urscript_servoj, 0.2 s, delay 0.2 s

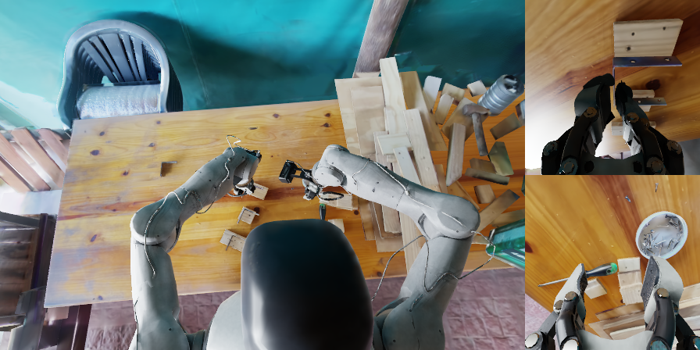R joints 8 -49 -13 -92 -4 -9 69, 449 -149 114, 8 16 -98, 89 -46 0, 66. L joints 4 -77 9 -61 -2 18 -72, 485 82 53, 0 0 -100, -48 -88 0, 2. Camera 79 30 1180, 38 -2 -92, -8 -100 -2
servoj([0.1321, -0.8630, -0.2188, -1.6095, -0.0779, -0.1598, 1.2026]) # right
rq_move(116) # right
servoj([0.0636, -1.3395, 0.1491, -1.0621, -0.0386, 0.3152, -1.2582]) # left
rq_move(251) # left

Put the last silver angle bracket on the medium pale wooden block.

servoj([0.1461, -0.8286, -0.2231, -1.6320, -0.0738, -0.1755, 1.2039]) # right
rq_move(115) # right
servoj([0.0604, -1.3911, 0.1517, -1.0173, -0.0469, 0.3354, -1.2619]) # left
rq_move(255) # left
